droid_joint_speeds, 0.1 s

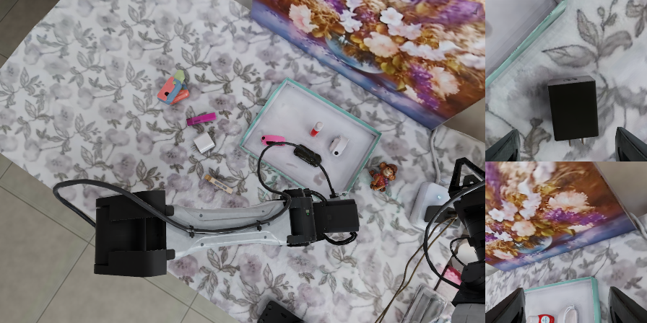R joints -20 88 66 -11 -39 24, 443 -278 250, 83 37 -42, 1 -76 -65, 58. L joints -54 108 77 -44 -1 -11, 239 -93 70, 15 -19 -97, -69 -73 3, 66. Camera 161 21 769, 16 11 -98, 53 -85 -1

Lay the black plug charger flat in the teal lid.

[0.00, 0.00, 0.00, 0.00, 0.00, 0.00, 0.41, 0.00, -0.01, -0.02, 0.03, -0.01, -0.02, 0.32]
